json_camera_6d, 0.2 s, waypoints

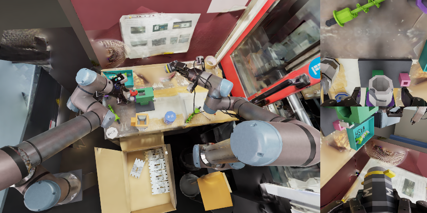R 79 -224 842, -75 -47 46, -38 -26 -89, 51. L -190 -60 906, 43 21 88, -18 -93 32, 70. Camera 982, 10 -34 -94
{"right": {"position": [0.079, -0.224, 0.842], "rotation": [-0.537, 0.843, -0.019, -0.380, -0.262, -0.887], "gripper": 0.051}, "left": {"position": [-0.190, -0.060, 0.906], "rotation": [-0.885, 0.294, 0.361, -0.181, -0.932, 0.315], "gripper": 0.070}}

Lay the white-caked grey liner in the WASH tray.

{"right": {"position": [0.079, -0.224, 0.842], "rotation": [-0.537, 0.843, -0.018, -0.380, -0.262, -0.887], "gripper": 0.010}, "left": {"position": [-0.182, -0.056, 0.921], "rotation": [-0.886, 0.295, 0.359, -0.183, -0.932, 0.313], "gripper": 0.066}}
